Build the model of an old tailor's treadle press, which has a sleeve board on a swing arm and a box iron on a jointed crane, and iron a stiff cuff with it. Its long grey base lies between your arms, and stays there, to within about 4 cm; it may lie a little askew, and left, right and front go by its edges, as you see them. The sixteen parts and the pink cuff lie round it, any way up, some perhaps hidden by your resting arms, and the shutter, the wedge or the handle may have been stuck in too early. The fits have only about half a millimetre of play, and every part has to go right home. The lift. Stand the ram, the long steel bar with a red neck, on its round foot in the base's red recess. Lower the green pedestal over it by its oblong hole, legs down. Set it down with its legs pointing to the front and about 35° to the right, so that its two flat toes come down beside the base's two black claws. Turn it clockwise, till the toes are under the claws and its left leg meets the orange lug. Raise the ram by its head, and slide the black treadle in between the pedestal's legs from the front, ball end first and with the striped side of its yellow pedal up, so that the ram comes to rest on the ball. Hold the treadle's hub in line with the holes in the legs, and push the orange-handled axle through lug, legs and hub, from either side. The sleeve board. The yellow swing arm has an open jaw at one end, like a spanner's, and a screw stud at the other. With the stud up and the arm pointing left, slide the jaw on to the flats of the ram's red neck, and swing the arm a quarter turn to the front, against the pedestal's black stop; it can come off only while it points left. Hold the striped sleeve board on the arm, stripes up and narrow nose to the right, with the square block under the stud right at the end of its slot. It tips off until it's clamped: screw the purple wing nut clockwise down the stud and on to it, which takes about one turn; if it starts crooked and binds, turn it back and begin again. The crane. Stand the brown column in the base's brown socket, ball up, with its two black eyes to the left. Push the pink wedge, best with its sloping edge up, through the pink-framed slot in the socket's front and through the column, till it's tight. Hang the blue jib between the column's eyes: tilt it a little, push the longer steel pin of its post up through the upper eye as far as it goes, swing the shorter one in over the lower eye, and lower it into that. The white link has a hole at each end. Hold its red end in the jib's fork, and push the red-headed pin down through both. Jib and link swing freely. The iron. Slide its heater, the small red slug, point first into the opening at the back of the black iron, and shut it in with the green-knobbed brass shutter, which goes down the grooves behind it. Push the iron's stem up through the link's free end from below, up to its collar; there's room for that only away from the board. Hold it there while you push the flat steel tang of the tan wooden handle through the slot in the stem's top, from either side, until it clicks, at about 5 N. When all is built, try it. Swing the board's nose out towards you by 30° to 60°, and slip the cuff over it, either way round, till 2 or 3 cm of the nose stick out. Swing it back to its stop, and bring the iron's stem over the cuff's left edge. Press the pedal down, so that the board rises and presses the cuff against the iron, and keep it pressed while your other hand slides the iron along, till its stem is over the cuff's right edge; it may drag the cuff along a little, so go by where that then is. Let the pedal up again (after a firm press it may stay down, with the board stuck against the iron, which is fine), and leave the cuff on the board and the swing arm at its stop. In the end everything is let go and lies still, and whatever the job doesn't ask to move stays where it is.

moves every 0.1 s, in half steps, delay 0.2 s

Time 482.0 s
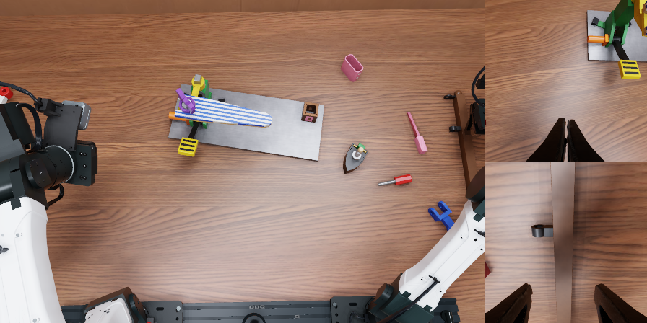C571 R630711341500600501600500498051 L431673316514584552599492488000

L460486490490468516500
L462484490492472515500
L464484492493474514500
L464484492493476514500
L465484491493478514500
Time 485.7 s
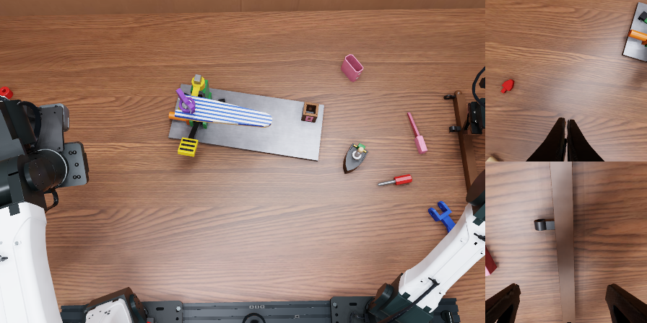C571 R629706340502600504600498491070 L424670312494589546599501512000

R468370470530544498500 L496504501
R465378467528544502500 L497504503
R468386470528544502500 L497504503
R472386474531544499500 L496504501
R476394481528538499500 L497504503
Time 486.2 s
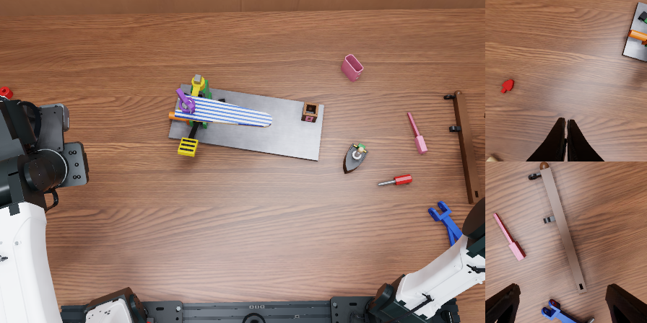C571 R625678334512597520593496464070 L424670312494589546599501512000

R478398484524530497500 L497504503
R484428490519520497500 L496504501
R488454495514512498500 L497504503
R489470496510506499500 L497504503
R489474496509504498500 L496502501
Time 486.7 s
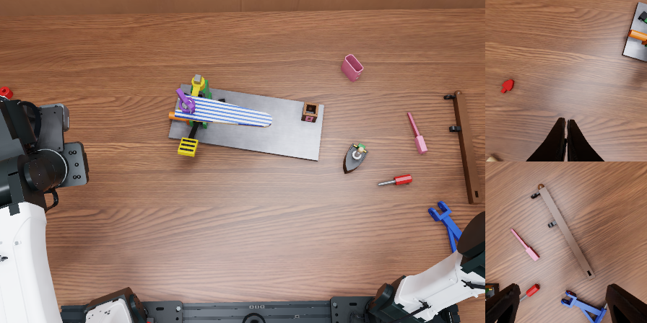C571 R623665332517595527585500448070 L424670312494589546599501512000

R490474498507502496500 L497504503
R490474498507502496500 L497504503
R490474498507500496500 L496504501
R490474498509500498500 L496504501
R490474498509500498500 L497504503
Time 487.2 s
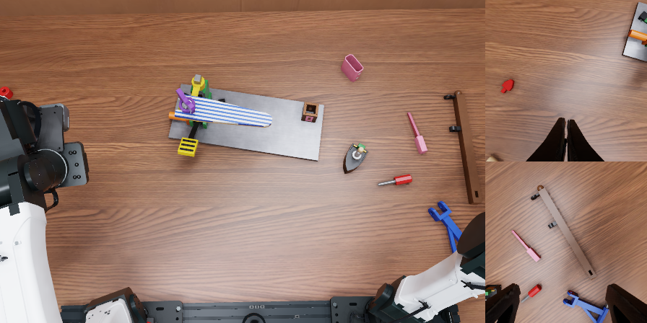C571 R623665332517595527585500447070 L424670312494589545599501512000

R489474496507500496500 L497504503
R490474498507500496500 L497504503
R490474498507500496500 L496504501
R490474498507500496500 L497504503
R490474498509500498500 L497502500
R490474498509500498500
R490474498509500498500
R489474496507500496500
R489474496507500496500
R490474498507500496500
R490474498507500496500
R489474496507500496500
R490474498509500498500
R490474498509500498500
R489474496507500496500
R489474496507500496500
R479482497506496498500 L506478516500500500540
R466490498503492500500 L511454530501502502540
R446484496504486499500 L518436545504502502540
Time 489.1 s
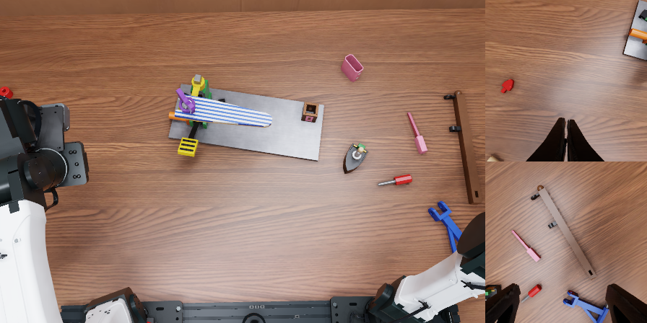C571 R623665332517595527585500447070 L424670312494590544599501512017

R428478494507480499500 L528434547504502499531
R435474493509482498500 L524450537504500499521
R427466492511478498500 L524454537503500497506
R415466494511472498500 L527454534503500497500
R418472495510472499500 L527458534
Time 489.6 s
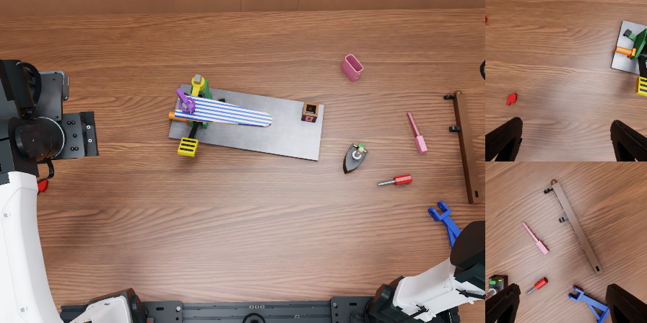C571 R615662331516594530589500454070 L428657321494589546600502508069

R415470494513472499500 L527466527
R411472493513472499500 L523470523
R413474494511472501500 L521474521502498496500
R410470494511470501500 L515486514
R408472493511470501500 L509496508
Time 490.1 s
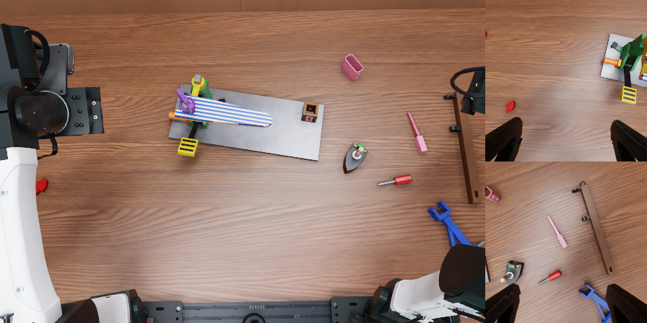C571 R599657331511592537596500470070 L432648327495588548600502506069

R416476489508472501500 L507502502
R422478486508476501500 L507504502
R432482486507478502500 L508504501
R439486485507480502500 L508504501
R454490484504484502500 L508504501
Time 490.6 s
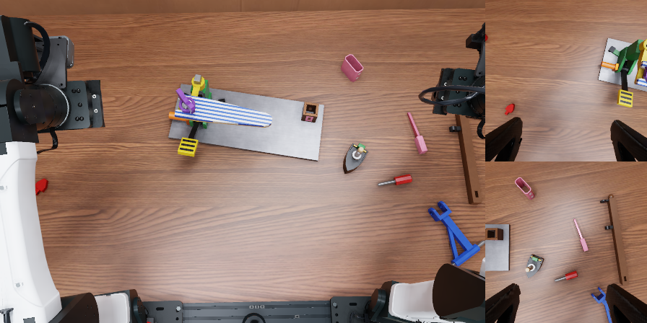C571 R585652332506590544599500486070 L432647328495587548600501507069

R458492486504488502500 L508504501
R461492486504490502500 L508504501
R464492486504490502500 L507504502
R468492485504492502500 L504504502
R475494487501494502500 L503504500
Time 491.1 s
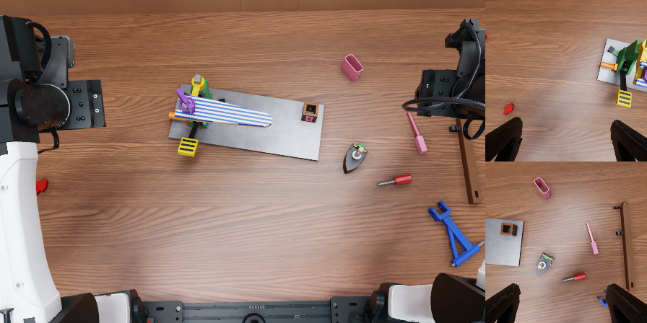C571 R578650332503589546600500494070 L433647328496588548600501507069

R475494487 L503504500
R475492487503494503500 L503504500
R474488488504494502500 L503504500
R479488489506496500500 L501504502
R482488489506498500500 L501504502
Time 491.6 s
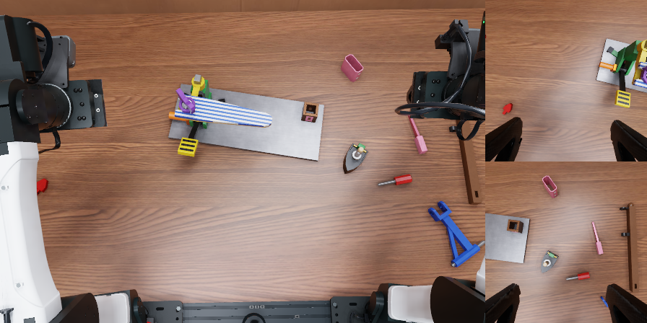C571 R575650331501589546600500497070 L433647328496588548600500508069

R489488488
R489488488
R491488489
R491488489
R491488489
R491488489
R491488489
R494492490
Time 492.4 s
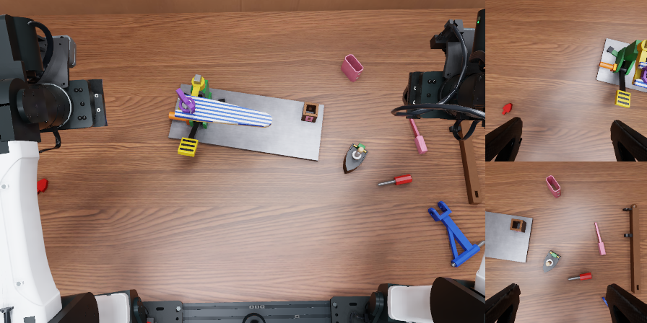C571 R574650331501589546600500498070 L433648328496588548600500508069

R496498493
R499506498
R498510501
R498510501
R498510501
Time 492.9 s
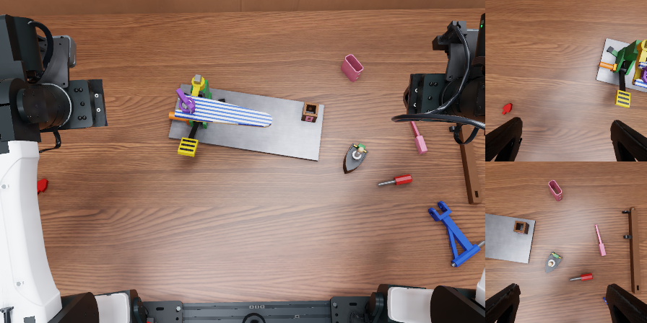C571 R573648330501587549600500498070 L433648328496588548600500508069

R498510501
R498506501
hold
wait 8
R493510501501494502482
R487518501503490500482
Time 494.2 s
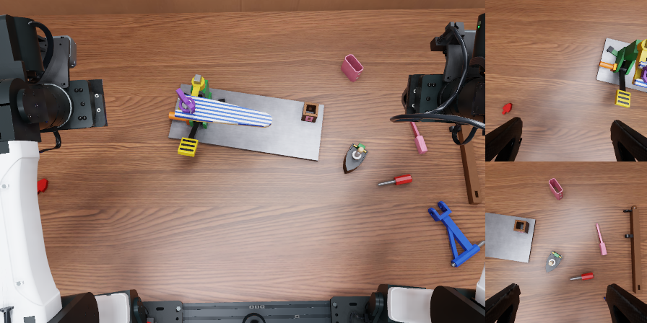C571 R573648330500588548600501498070 L433648328496588548600500508069

R476530497504480502491
R469532495508470503500
R459540493510460505500
R451546492511452504500
R445552495510448505500
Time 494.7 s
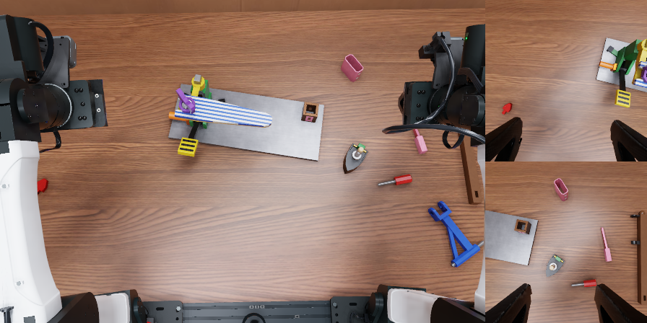C571 R570656331495586551600501508052 L433648328496588548600500508069

R442554495511446506500
R439554495511444506500
R440554492512444505500
R438552493512442505500
R440552492514444507500
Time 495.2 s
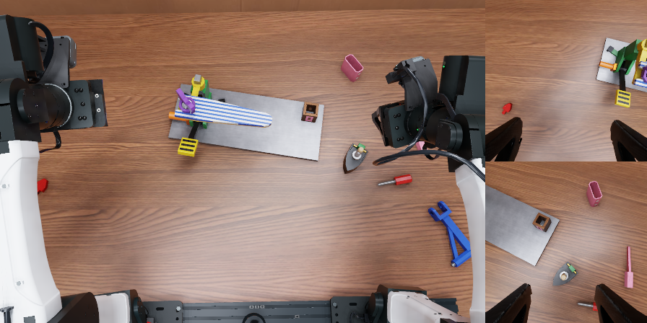C571 R562669332478582554593501536052 L433648328496588548600500508069

R438552493514444507500
R440552492514444507500
R440552492514442507500
R440556492512442508500
R440564492509442508500
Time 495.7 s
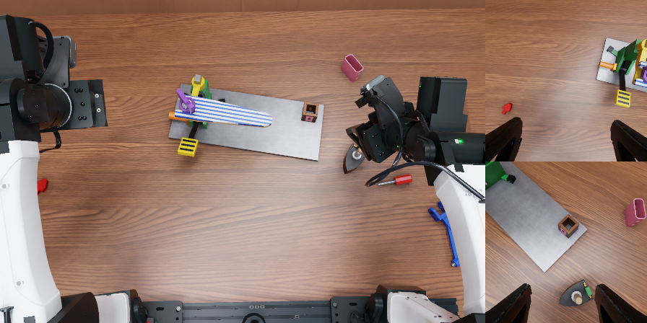C571 R552681332460576552578498563052 L433648328496588548600500508069

R440566492509442508500
R440564492512444508500
R440562492512444508500
R443560489511444509500
R447556491511446509500
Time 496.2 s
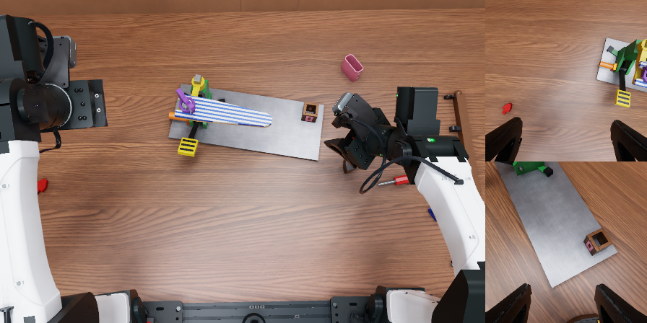C571 R543694333444572542554494584052 L433648328496588548600500508069

R458540489509458508500
R464530489509462508500
R468524491508466509500
R469526492508470509500
R473516497508476509500
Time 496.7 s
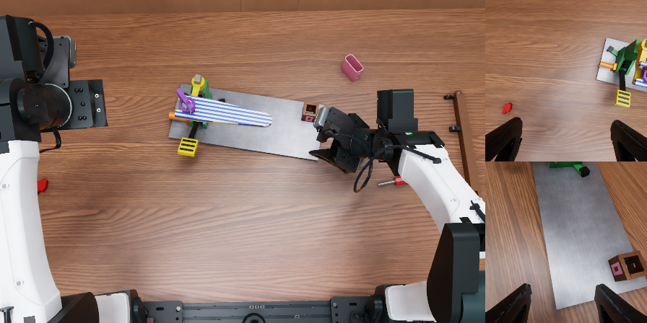C571 R536704332434569530533491594052 L433648328496588548600500508069

R476512494505480509500
R478514493502482509500
R479514494502482509500
R482510495501484507500
R482510497504486507500
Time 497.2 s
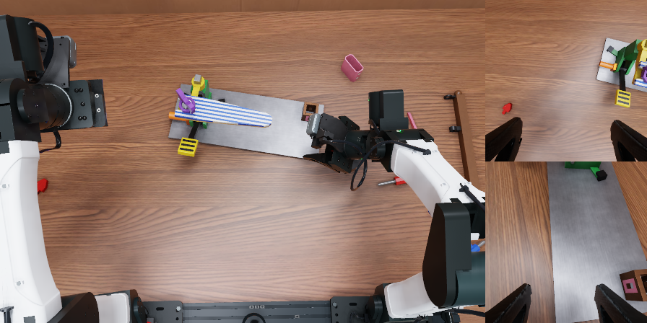C571 R533708332431567525524488596052 L433648328496588548600500508069

R480508499504484507500
R483504499502488509500
R486502496501490507500
R489496499501492507500
R489496499501492507500
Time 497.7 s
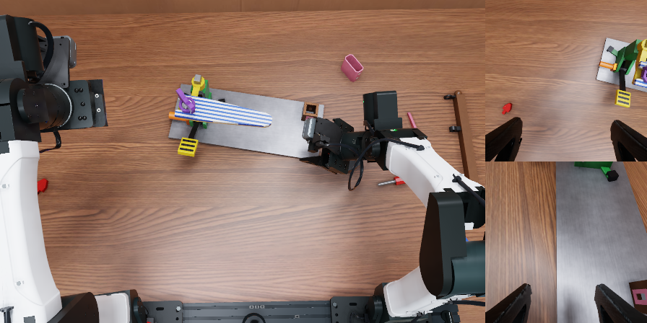C571 R532710332429567523519487597052 L433648328496588548600500508069

R490494501501494507500
R490494501501494507500
R490494501499494508500
R492494499499494508500
R490494501501494507500
R490496501501494507500
R492496499501494507500
R492496499501494507500
R492496499500494506500
R492496499498494507500
R492496499498494507500
R492496499499494508500
R491494502501496507500
R492494499501496507500
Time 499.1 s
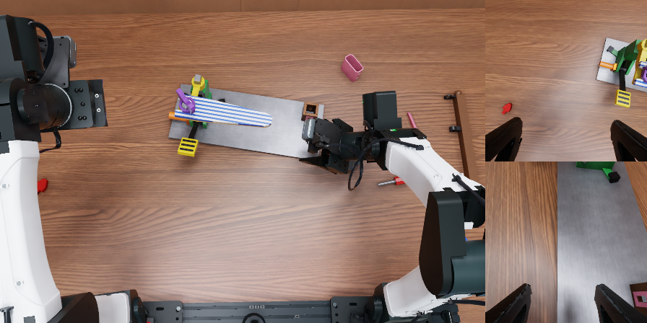C571 R532710332429567522518487597052 L433648328496588548600500508069

R492494499500496506500
R492496499498494507500
R492496499498496507500
R492494499498496507500
R493496498498496507500
R492496499498496507500
R492494499498496507500
R492496499498496507500
R501492492496498498500
R507492486494500490500
R506488492496500490500
R509474498502498485500
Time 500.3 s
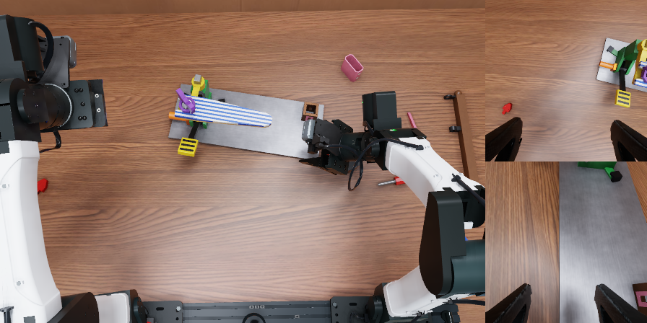C571 R532712329430569519518491598052 L433648328496588548600500508069

R510468496501498483500
R510462499504496483500
R511460504508496485500
R508466509511496491500
R503470513510496496500
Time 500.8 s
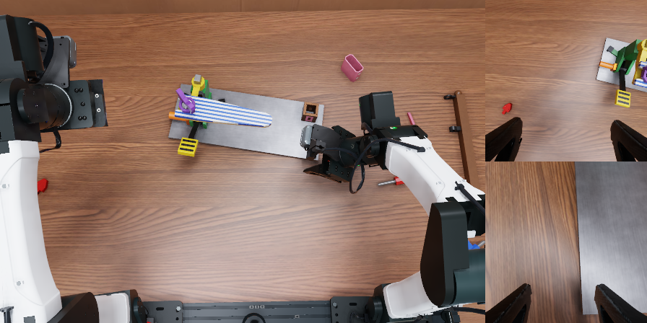C571 R534710325439578514517496598052 L433648328496588548600500508069

R499474514510496499500
R496474514508496501500
R496474514508496501500
R496474514508496503500
R496474514508496503500
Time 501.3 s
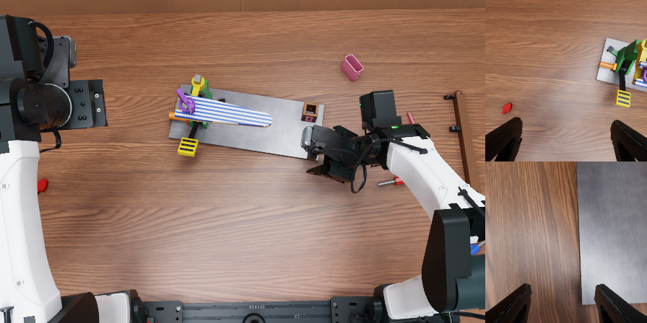C571 R535710325441580515517494598052 L433648328496588548600500508069

R496474514508496503500
R496474514508496503500
R496474514508496503500
R496474514508498503500
R496474514508498503500
R495474512508498503500
R496474514508496503500
R495474512508496503500
R496474514508496503500
R496474514508498503500
R495474512508498503500
R495474512508498503500
R495476512508496503500
R495476512505496503500
R495476512505496503500
R496476514508498503500
R496478514508498503500
R495478512505498503500
R492476512505498506500
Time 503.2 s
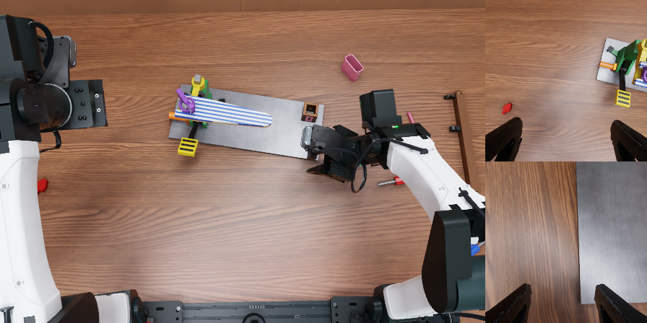C571 R535709325441580515517494598052 L433648328496588548600500508069

R489472512502498509500
R483466520507498517500
R478462530511496525500
R474468534514496531500
R473480529512494532500
R480490517504496526500
R488504505496496520500
R490510501495498515500
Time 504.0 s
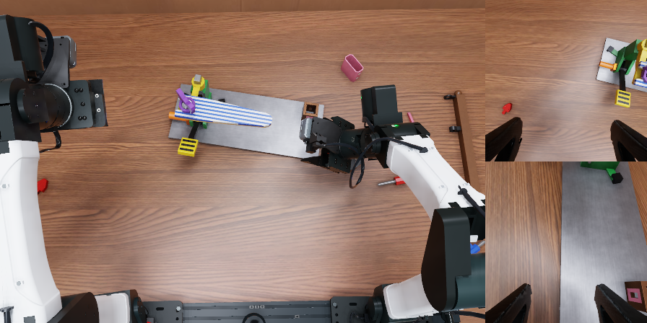C571 R531706331432570521515485598052 L433648328496588548600500508069

R494516502496498514500
R496514498495500512500
R496516495494500511500
R497516497495500512500
R497516497494498511500
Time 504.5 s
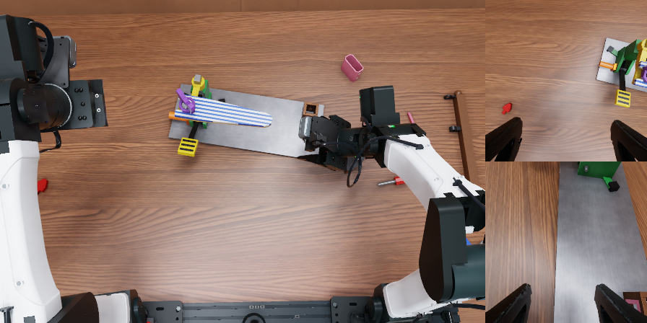C571 R530707332429567522515484598052 L433648328496588548600500508069

R499512493492498509500
R499506493494498508500
R500504494495500510500
R500504494494500508500
R500502494494500508500
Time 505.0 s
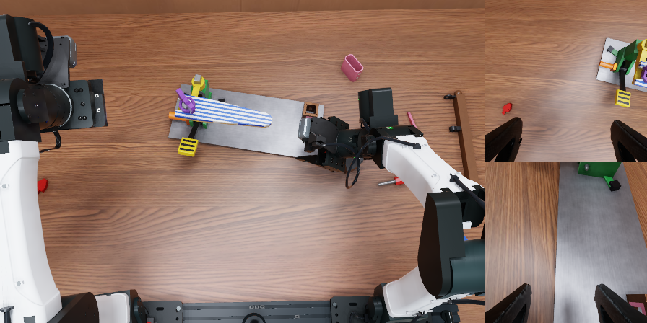C571 R530709332429566522515484598052 L433648328496588548600500508069

R500502494494500508500
R500502494494500508500
R500502494494500508500
R500502494494500508500
R500502494494500508500
R499504496495498507500
R499504496495498504500
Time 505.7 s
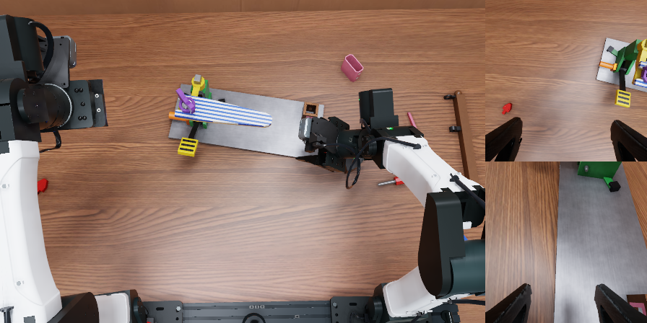C571 R530709332427565521515485598052 L433648328496588548600500508069

hold
hold
hold
hold
hold
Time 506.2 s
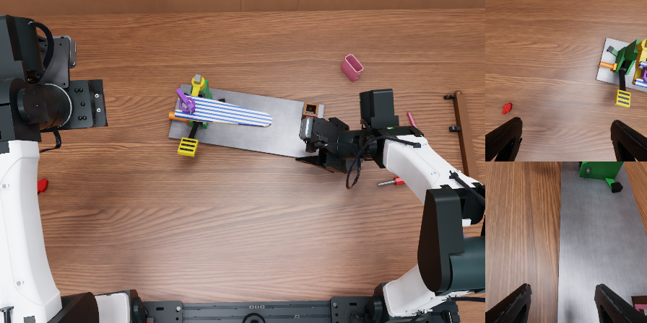C571 R529709332426565520515487598052 L433648328496588548600500508069

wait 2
R500496503
R506496492502500496500
R511496479499502490500
R516496467500502479500
R523494459502504469500
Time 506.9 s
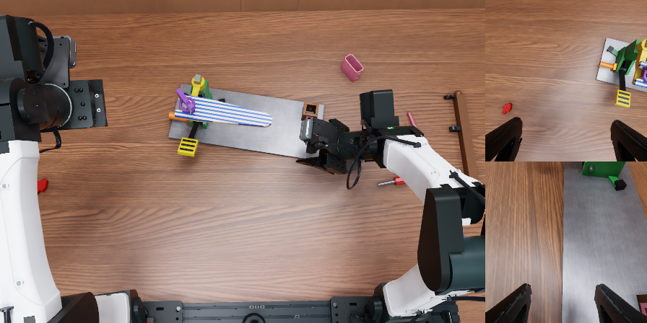C571 R530710330426565518515491598052 L433648328496588548600500508069

R528492459504504459500
R530496458503506452500
R532502464502506448500
R533504471501508446500
R534506481499510445500
